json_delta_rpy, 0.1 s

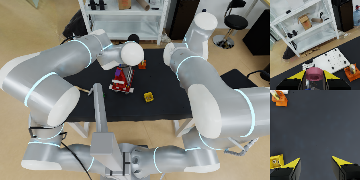R 519 -329 251, 17 3 -99, 19 -98 0, 48. L 647 -2 304, 80 9 -59, -18 -90 -39, 25. Camera -115 -42 965, 55 -1 -84, 1 -100 2

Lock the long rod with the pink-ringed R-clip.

{"right": {"grip": 0.57}, "left": {"position": {"x": 0.6, "y": 0.6, "z": -1.4}, "grip": 0.00}}
